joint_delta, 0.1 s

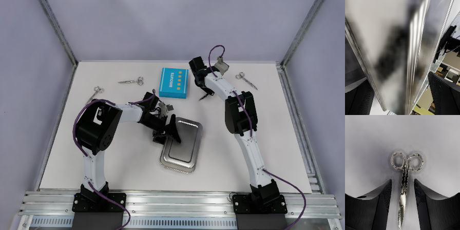R joints 22 149 130 -48 41 60, 556 -168 29, 52 -49 -70, -71 -71 -2, 34. L joints -27 115 62 -18 49 -23, 255 26 41, -15 -78 -61, -14 -60 79, 76. Camera -180 18 965, 52 1 -85, 1 -100 -1

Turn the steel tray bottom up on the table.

R504507476514494493501 L530497540495478554501
